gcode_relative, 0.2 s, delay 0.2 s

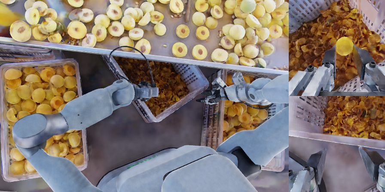R 227 -363 318, 22 50 -84, 39 -83 -39, 52. L 343 -168 264, -2 -60 -80, -92 32 -22, 25. Camera 210 131 1455, 10 -20 -97, -36 -92 16

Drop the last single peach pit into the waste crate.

T1 G91 G1 X0.0 Y0.0 Z0.0 A0.0 B0.0 C0.0 S52.1
T2 G91 G1 X0.1 Y-0.2 Z-0.4 A0.0 B0.0 C0.0 S0.0
